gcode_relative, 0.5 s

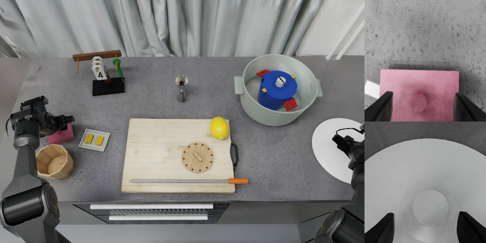R 351 -574 65, 56 -45 -70, -63 -77 -1, 56. L 426 453 61, 36 13 -92, 35 -94 0, 50. Camera 3 -2 870, 48 1 -87, 0 -100 -1

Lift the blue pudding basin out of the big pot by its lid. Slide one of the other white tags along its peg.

T1 G91 G1 X-51.5 Y107.1 Z37.4 A-0.7 B-0.8 C5.7 S56.4
T2 G91 G1 X46.1 Y-80.2 Z31.3 A7.5 B-30.0 C-10.0 S49.9
